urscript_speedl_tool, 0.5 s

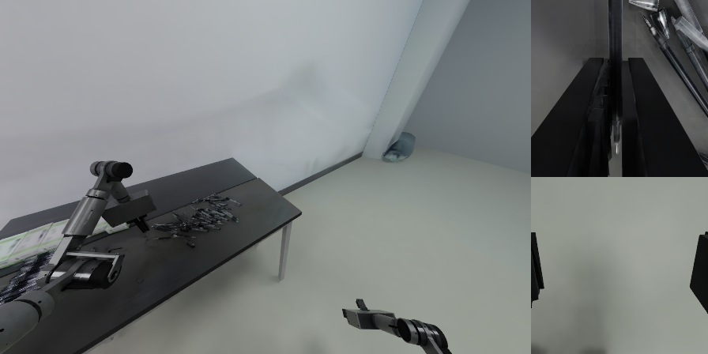R 389 879 200, -3 94 34, 100 3 0, 72. L -525 540 404, 0 100 -1, 78 0 63, 4. Base. Camera 588, 0 57 82, 100 1 0

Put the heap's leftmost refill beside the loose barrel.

speedl(in_tool([0.000, 0.001, 0.000, 0.00, 0.00, 0.00]), a=5) # right
rq_move(1) # right
speedl(in_tool([-0.024, -0.177, -0.025, 0.00, 0.00, 0.11]), a=5) # left
rq_move(249) # left
set_base([0.000, 0.000, -0.003])
